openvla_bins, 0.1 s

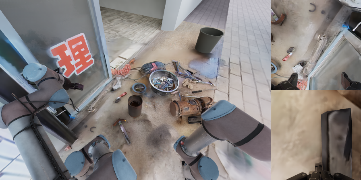R 610 306 1032, -4 49 87, -7 -87 49, 0. L -395 -9 742, 0 20 98, -100 -4 1, 87. Camera 981, 3 -66 -75

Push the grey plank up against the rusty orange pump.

128 127 129 128 128 128 1 128 128 128 128 128 128 254
